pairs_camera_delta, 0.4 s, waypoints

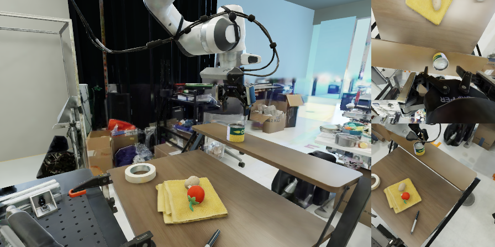R 180 -36 762, 13 93 35, -65 -19 73, 88. Camera 391, 0 -97 -25

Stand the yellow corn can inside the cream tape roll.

position x=+7 y=+56 z=+28 rotation rx=+0.1 ry=+0.2 rz=-0.2
